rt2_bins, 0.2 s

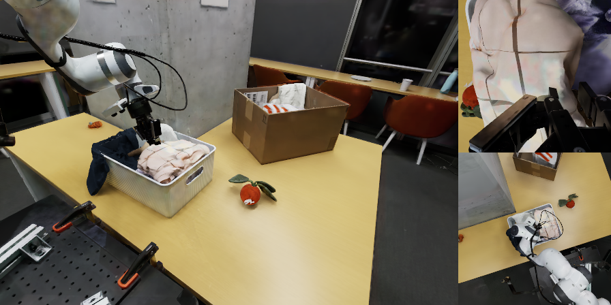R 616 149 193, -2 -46 -89, 4 89 -46, 29. Camera 168 -435 621, 72 44 -54, 55 -83 6

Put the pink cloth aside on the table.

0 128 126 174 128 128 128 254
